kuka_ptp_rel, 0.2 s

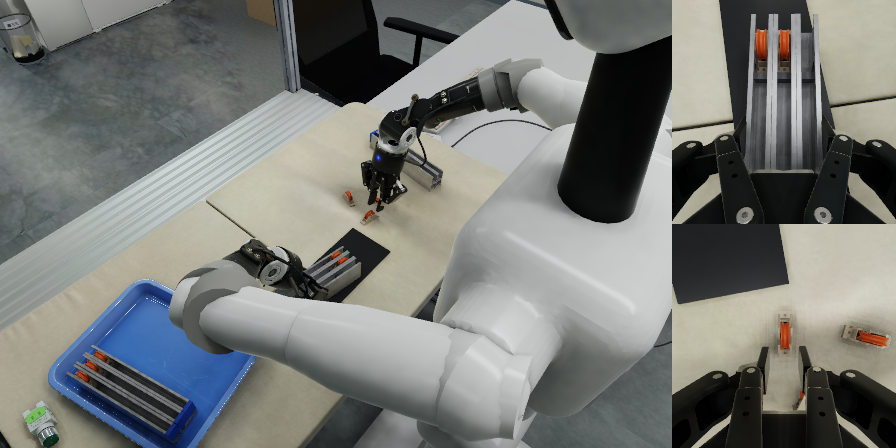R joints -66 -38 97 -67 36 -40 37, 427 -249 48, 4 21 -98, 98 -19 0, 28. L joints -74 16 -120 -65 -31 -35 -5, 389 22 43, -10 -53 -84, -98 18 0, 64. Camera -22 428 881, 43 -50 -75, -76 -65 0

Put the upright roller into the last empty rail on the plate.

R: PTP_REL {A1 0.49, A2 0.71, A3 0.24, A4 1.18, A5 0.71, A6 0.04, A7 -1.04}
R: GRIP(28.0)
L: GRIP(23.3)
